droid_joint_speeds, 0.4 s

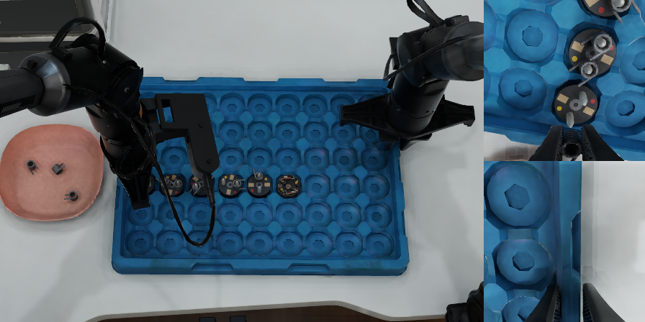R joints 10 106 -45 -3 31 20, 271 -249 30, 1 0 -100, -9 -100 0, 12. L joints -40 111 -60 2 45 39, 244 89 63, 0 1 -100, -99 -14 -1, 10. Camera -160 -11 970, 40 -3 -91, -8 -100 0

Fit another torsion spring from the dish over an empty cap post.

[0.00, 0.00, 0.00, 0.00, 0.00, 0.00, 1.00, -0.04, 0.01, 0.01, 0.00, -0.03, -0.04, 0.95]
